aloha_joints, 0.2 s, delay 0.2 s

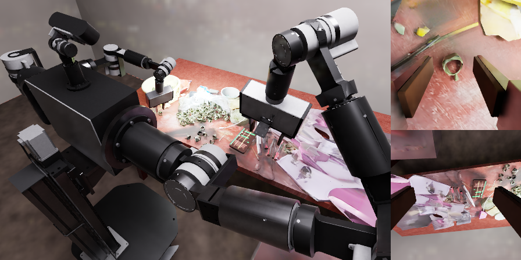R joints 81 24 -17 -114 133 115 -123, 187 -534 434, 31 3 -95, 3 100 4, 74. L joints 2 98 5 -76 103 -101 30, 437 128 44, 18 28 -94, 91 -41 4, 36. Camera -273 -624 872, 58 41 -70, 58 -82 0
[0.036, 1.712, 0.079, -1.327, 1.795, -1.762, 0.532, 0.48, 1.418, 0.420, -0.296, -1.988, 2.320, 2.006, -2.144, 1.00]

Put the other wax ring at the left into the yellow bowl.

[0.079, 1.624, 0.021, -1.410, 1.825, -1.703, 0.304, 0.49, 1.418, 0.420, -0.296, -1.988, 2.320, 2.006, -2.144, 1.00]
